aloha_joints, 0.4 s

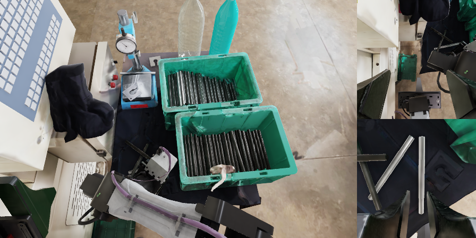R joints 66 118 84 -66 35 111, 211 65 46, 46 -36 -81, -67 -74 -5, 26. L joints 8 48 93 -81 7 5, 155 234 369, 81 -1 -59, -1 -100 0, 87. Camera 107 -10 706, 43 -2 -90, -5 -100 0
[0.138, 0.844, 1.618, -1.407, 0.115, 0.089, 1.00, 1.146, 2.057, 1.475, -1.152, 0.611, 1.942, 0.30]

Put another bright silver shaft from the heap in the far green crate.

[0.138, 0.844, 1.618, -1.407, 0.115, 0.089, 1.00, 1.152, 2.159, 1.494, -1.148, 0.610, 1.936, 0.31]
